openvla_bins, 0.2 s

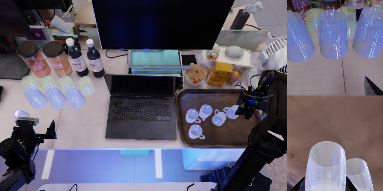R 425 62 867, -18 46 87, -37 79 -50, 43. L -427 112 803, 1 -66 75, 100 5 3, 87. Camera 847, 2 -51 -86

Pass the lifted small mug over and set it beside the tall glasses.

122 115 111 130 126 122 0 144 128 124 127 132 139 255
